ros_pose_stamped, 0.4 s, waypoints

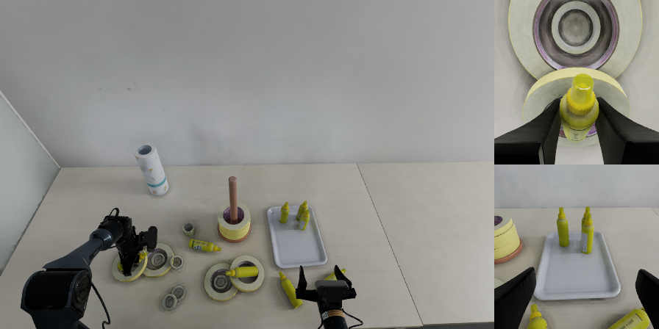R 181 -297 163, 96 -3 -27, -3 -100 0, 100. L 282 299 54, -2 6 -100, -99 -15 1, 32. Camera -92 -54 963, 66 -4 -75, -4 -100 2
right_pose: {position: {x: 0.1805, y: -0.2967, z: 0.1625}, orientation: {x: 0.798, y: -0.013, z: 0.603, w: 0.007}}
right_gripper: {position: 0.0998}
left_pose: {position: {x: 0.2822, y: 0.2993, z: 0.0543}, orientation: {x: -0.758, y: 0.652, z: 0.026, w: 0.018}}
left_gripper: {position: 0.0322}

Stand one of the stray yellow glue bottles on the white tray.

left_pose: {position: {x: 0.2814, y: 0.2973, z: 0.0765}, orientation: {x: -0.760, y: 0.649, z: 0.023, w: 0.018}}
left_gripper: {position: 0.0000}
